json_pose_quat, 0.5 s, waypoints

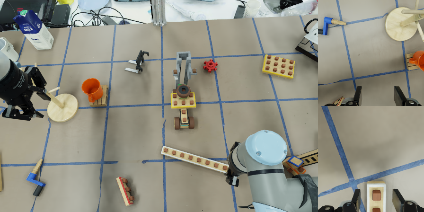R 277 -230 46, 0 0 -100, -95 31 0, 49. L 417 322 309, 0 0 -100, 99 -17 0, 49. Camera 177 -20 802, 42 4 -91, -2 -100 -5
{"right": {"position": [0.277, -0.230, 0.046], "rotation": [0.000, 0.587, -0.810, -0.003], "gripper": 0.049}, "left": {"position": [0.417, 0.322, 0.309], "rotation": [0.000, -0.765, -0.644, 0.001], "gripper": 0.049}}

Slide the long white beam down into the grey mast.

{"right": {"position": [0.276, -0.230, 0.014], "rotation": [0.001, 0.587, -0.810, -0.003]}, "left": {"position": [0.417, 0.322, 0.308], "rotation": [0.000, -0.765, -0.644, 0.000]}}
